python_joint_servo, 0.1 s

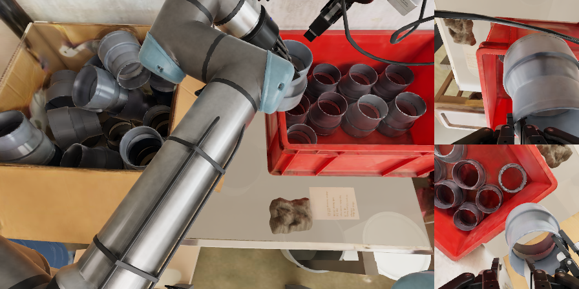R joints 92 -74 53 -79 -75 -48, 617 -75 486, 17 26 -95, -79 61 2, 36. L joints 61 -81 79 -111 -126 49, 544 -33 436, -1 -66 -75, 100 5 -7, 9. Camera 169 111 890, 40 3 -91, 3 -100 -2
right.servo_j([1.613, -1.297, 0.919, -1.383, -1.317, -0.841])
right.gripper.move(0.036)
left.servo_j([1.057, -1.405, 1.375, -1.935, -2.195, 0.851])
left.gripper.move(0.009)

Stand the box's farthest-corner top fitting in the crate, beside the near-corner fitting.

left.servo_j([1.051, -1.403, 1.377, -1.943, -2.198, 0.854])
left.gripper.move(0.000)
